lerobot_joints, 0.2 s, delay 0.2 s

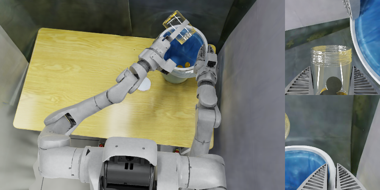R joints -65 -1 6 -148 5 -65 -4, 571 -285 249, 92 -9 -37, -10 -100 0, 18. L joints 28 27 53 -124 81 19 -37, 592 -148 360, 82 -57 -10, 9 30 -95, 90. Camera -23 -31 1293, 31 2 -95, 8 -100 0
{"right_j1.pos": -65.3, "right_j2.pos": -0.8, "right_j3.pos": 5.7, "right_j4.pos": -148.4, "right_j5.pos": 5.1, "right_j6.pos": -64.9, "right_j7.pos": -4.3, "right_grip.pos": 15, "left_j1.pos": 28.0, "left_j2.pos": 27.3, "left_j3.pos": 53.3, "left_j4.pos": -124.5, "left_j5.pos": 81.4, "left_j6.pos": 18.6, "left_j7.pos": -36.7, "left_grip.pos": 75}

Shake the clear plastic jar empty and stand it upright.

{"right_j1.pos": -65.3, "right_j2.pos": -0.8, "right_j3.pos": 5.7, "right_j4.pos": -148.4, "right_j5.pos": 5.1, "right_j6.pos": -64.9, "right_j7.pos": -4.3, "right_grip.pos": 10, "left_j1.pos": 42.2, "left_j2.pos": 19.2, "left_j3.pos": 42.5, "left_j4.pos": -129.6, "left_j5.pos": 62.0, "left_j6.pos": 27.7, "left_j7.pos": -31.5, "left_grip.pos": 66}
